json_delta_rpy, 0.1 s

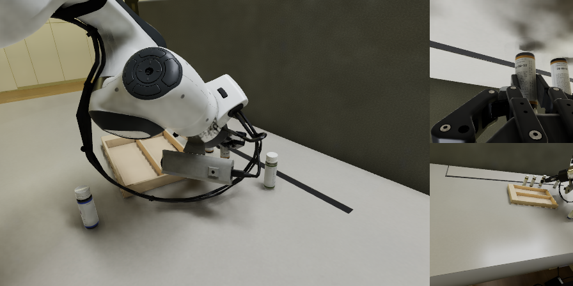R 758 -95 53, 67 38 -64, -49 87 0, 24. Camera 385 -513 334, 57 69 -44, 77 -64 -1

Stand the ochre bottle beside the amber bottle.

{"arm": {"position": {"x": -0.1, "y": -0.5, "z": -0.4}, "grip": 0.00}}
